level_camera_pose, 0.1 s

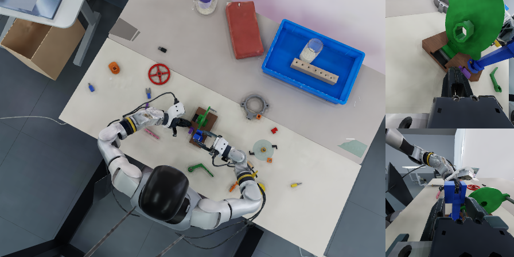R 24 1368 211, -87 1 49, 49 0 87, 35. L -13 1433 273, 83 55 -6, 20 -40 -89, 0. Camera 1468, 0 98 17, 100 0 0
R506842303413501549549500587035 L497858318583555494520460411000

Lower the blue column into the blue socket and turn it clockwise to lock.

R506843303413501549549500587000 L496860317581558493521459411000
